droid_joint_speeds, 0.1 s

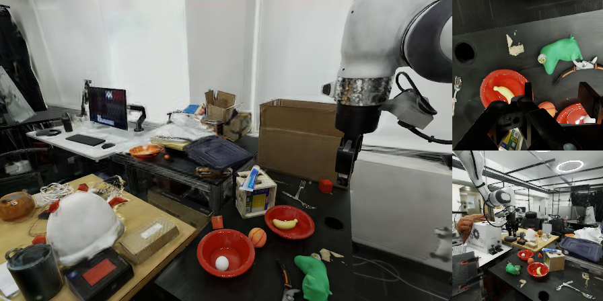R joints -7 -1 15 -144 -12 141 7, 453 40 345, -1 -15 -99, -16 98 -14, 55. Camera 333 520 563, 69 -63 -36, -67 -74 1

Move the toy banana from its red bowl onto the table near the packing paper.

[-0.05, 0.23, -0.05, 0.12, -0.11, 0.13, -0.19, 0.37]
